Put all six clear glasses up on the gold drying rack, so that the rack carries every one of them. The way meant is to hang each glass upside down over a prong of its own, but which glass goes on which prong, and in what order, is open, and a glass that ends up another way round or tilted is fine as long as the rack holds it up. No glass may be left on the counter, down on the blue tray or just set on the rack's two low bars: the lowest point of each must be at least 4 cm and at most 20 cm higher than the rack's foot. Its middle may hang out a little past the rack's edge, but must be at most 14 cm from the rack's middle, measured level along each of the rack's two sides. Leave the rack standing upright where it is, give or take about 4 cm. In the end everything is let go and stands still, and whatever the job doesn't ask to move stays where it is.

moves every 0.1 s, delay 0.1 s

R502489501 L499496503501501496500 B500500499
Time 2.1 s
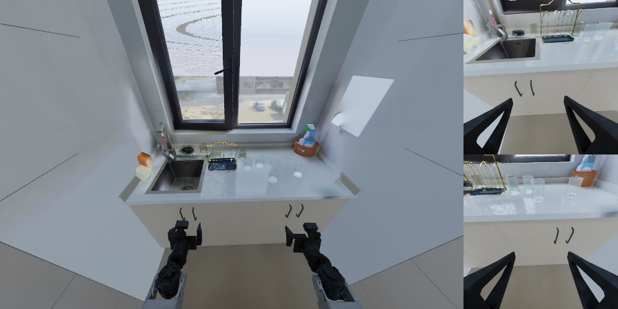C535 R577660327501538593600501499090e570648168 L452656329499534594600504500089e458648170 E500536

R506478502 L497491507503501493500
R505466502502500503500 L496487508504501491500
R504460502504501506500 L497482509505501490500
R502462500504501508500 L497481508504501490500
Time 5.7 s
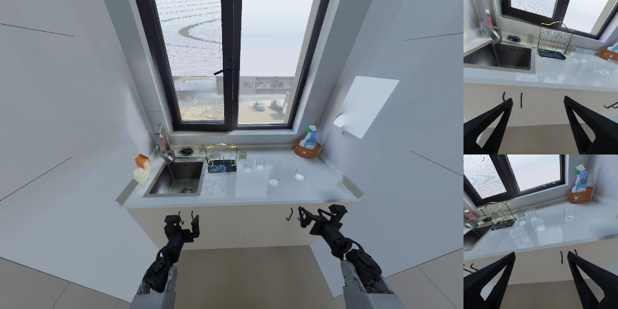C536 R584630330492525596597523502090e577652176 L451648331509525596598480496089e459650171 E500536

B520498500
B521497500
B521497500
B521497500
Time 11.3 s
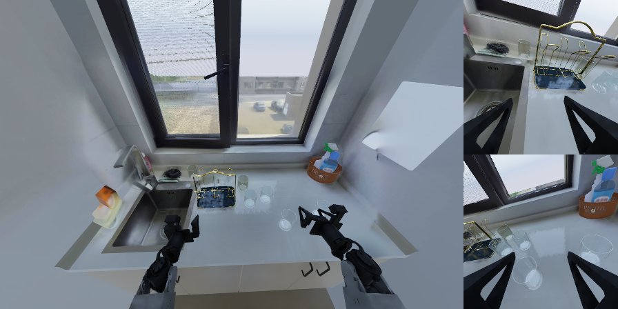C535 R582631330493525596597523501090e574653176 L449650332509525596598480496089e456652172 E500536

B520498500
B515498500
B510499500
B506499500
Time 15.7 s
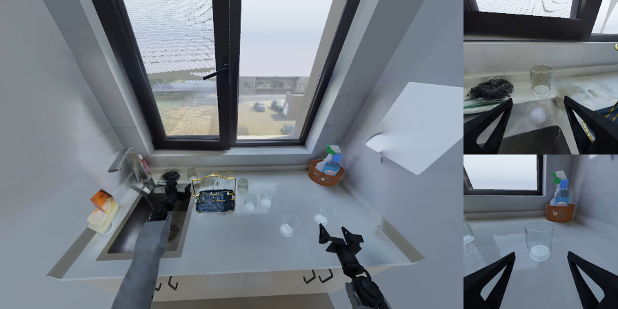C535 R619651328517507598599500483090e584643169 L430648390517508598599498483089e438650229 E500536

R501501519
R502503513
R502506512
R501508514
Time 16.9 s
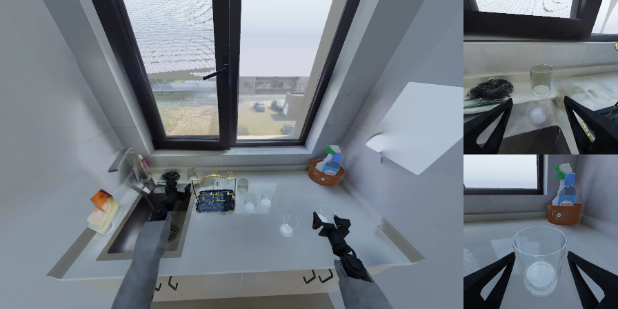C535 R622654345516506599599501484090e587649185 L430648390517508598599498483089e438650229 E500536

R499503500
R499503500
R499503500
hold
hold
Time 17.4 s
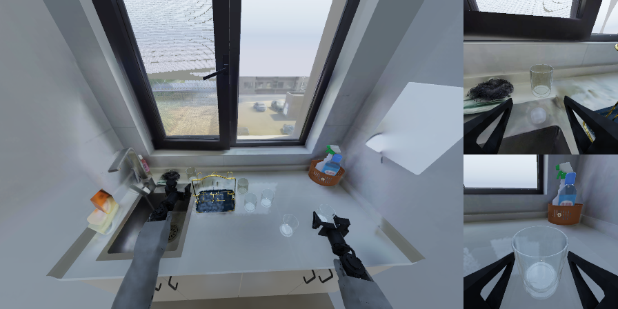C535 R621654345516506599599501484090e587649186 L430648390517508598599498483089e438650229 E500536

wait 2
R500500500499500500494
R500500500499500500494
R500499500500500500488
R500499500500500500488
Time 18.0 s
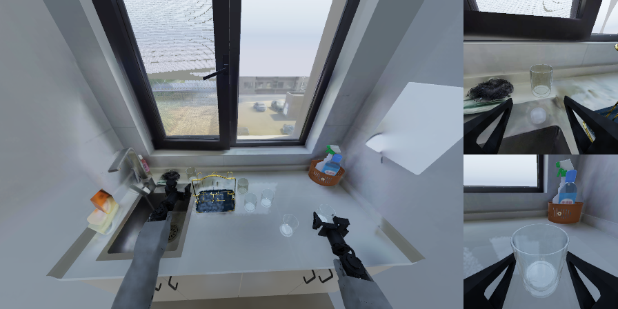C535 R621655345516507598599501484084e587649186 L430648390517508598599498483089e438650229 E500536

R500499500500500500488
R500499500500500500488
R500500500500501500488
R500500500500501500488
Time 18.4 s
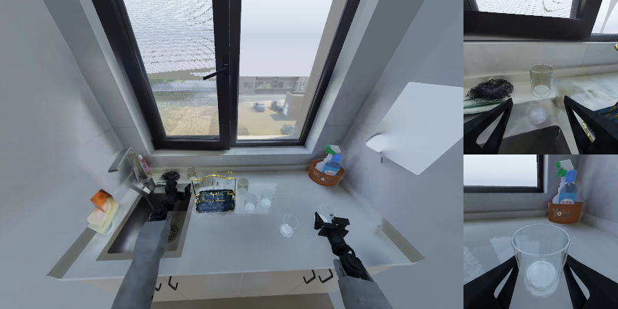C535 R621655345516507598599501484068e587649186 L430648390517508598599498483089e438650229 E500536

R500500500500500500494
R500500500500500500494
R500488500500500500494 L504500507501500501500
R500475500500500500504 L508500513
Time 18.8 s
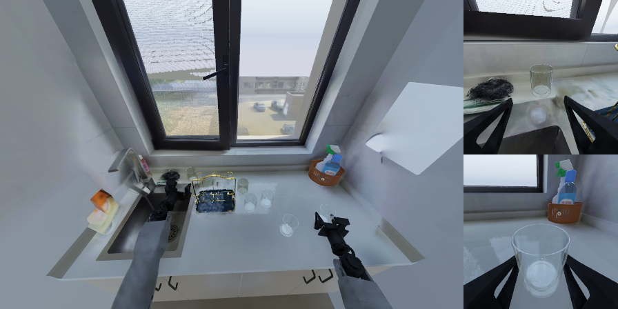C535 R621655345516508598599501484068e587649186 L430648390517508598599499483089e438650229 E500536

R498462500501500497500 L510500517
R499454501503500494500 L508499516
R498462501503500494500 L506500512501499500500
R492467502502500488500 L505501506
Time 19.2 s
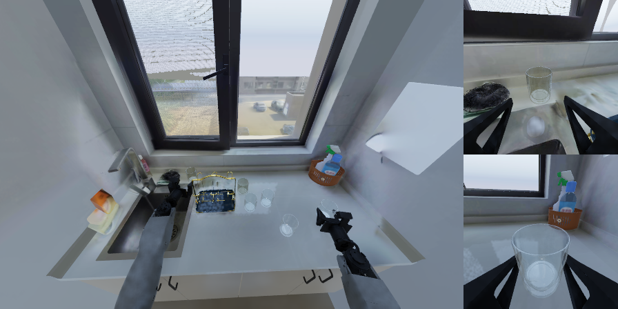C535 R620644345516509598599497484068e589649186 L432648396517507598599500483089e439649234 E500536

R484469503502500483500 L503501502
R474468505502498481500
R474469505502499481500
R475472504502499480500
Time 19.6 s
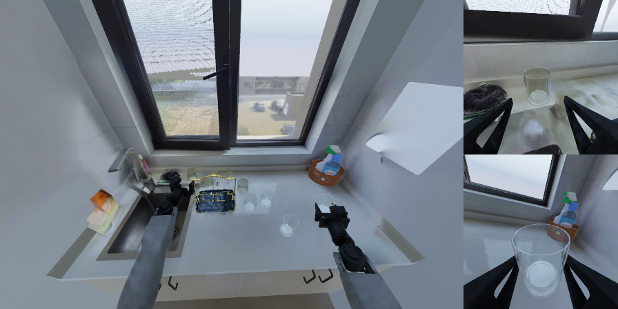C535 R614635346518505598595474484068e594648186 L433648397517507598599501483089e440649235 E500536

R473471505503499480500
R472471506503499480500
R472472506503499481500
R472472506503499481500
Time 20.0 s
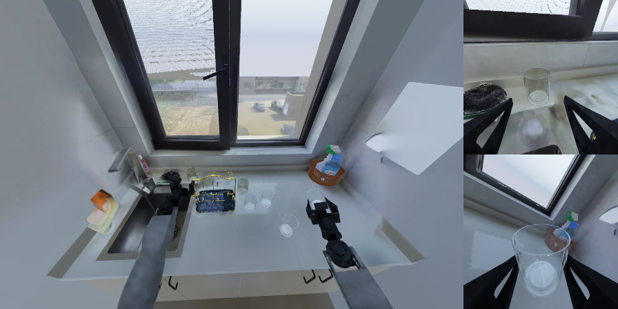C535 R604628348517500598586452485068e599647187 L434649397517507598599500483089e440649235 E500536

R471473505503500481500
R470474505503500481500
R470474505503499480500
R471475505503499480500
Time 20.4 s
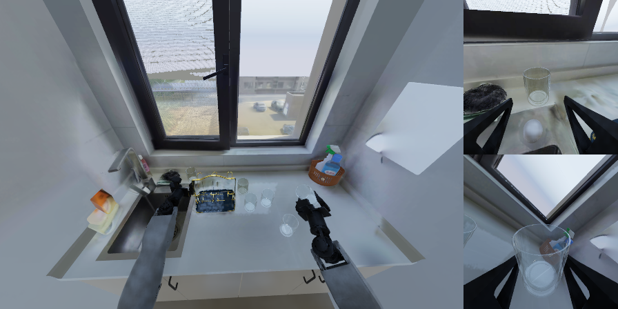C535 R590621350516495599568428486068e606646193 L434648397517507598599500483089e440649235 E500536

R472475505503499480500
R470476506503499481500
R469477506503499481500
R469477506503500480500
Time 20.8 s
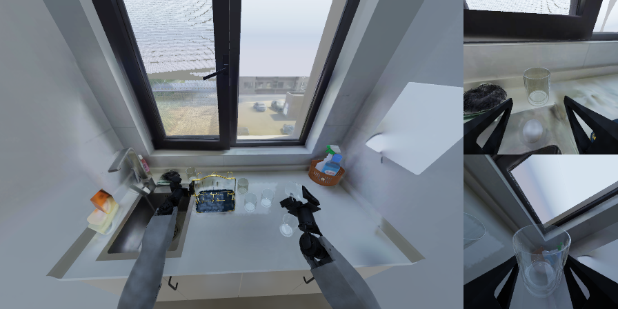C535 R578616351512491599546412486068e614645201 L434648397517507598599500483089e440649235 E500536

R470477505503500480500
R470477505503499480500e504500527
R470477506503499481500e497503524
R470480505504500483500
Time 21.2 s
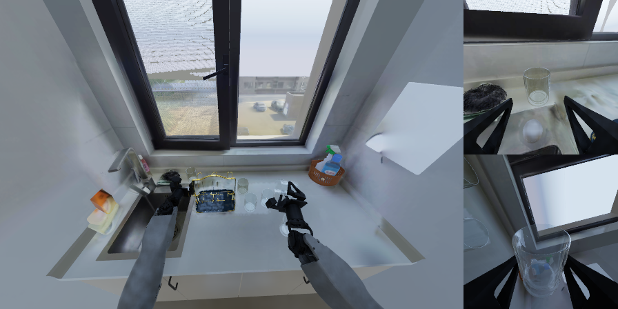C535 R565611353508488599519403486068e620643212 L434648397517507598599500483089e440649235 E500536

R467484504503499483500
R472483505503500482500e491504521
R476481507503500482500e483507516
R471484504503500484500
